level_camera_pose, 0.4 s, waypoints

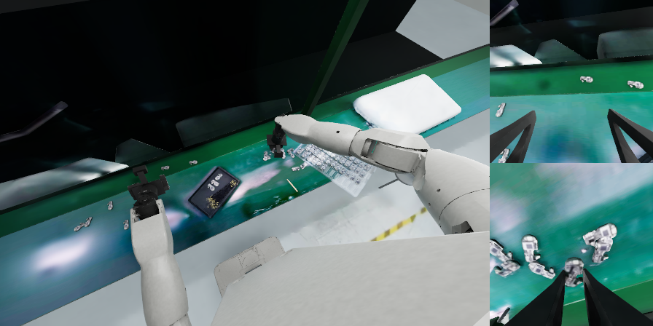R 180 830 525, -1 100 0, -100 -1 0, 23. L -395 706 274, -40 60 69, 90 14 41, 89. Base. Head -25 62. Camera 875, 2 89 46, 100 -2 0
R545708381499600500400499500023 L401676319460560569590514541089 B500500500 E500500

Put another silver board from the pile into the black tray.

R539702379500600502400500509018 E500499
